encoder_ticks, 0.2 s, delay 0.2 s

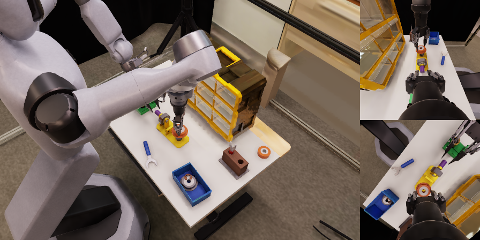R joints -138 -76 67 94 31 -16 -41, 427 -92 74, 2 -2 -100, 73 69 0, 58. L joints 144 55 -53 -93 -71 -21 13, 407 69 75, 6 -70 -71, -100 -9 1, 38. Camera -55 -728 1128, 38 50 -78, 79 -61 0
477,1180,2807,3113,2406,1862,1581,58,3684,2679,1448,988,1238,1810,2199,38

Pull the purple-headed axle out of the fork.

456,1195,2834,3115,2379,1836,1562,17,3706,2693,1439,1002,1235,1808,2187,38
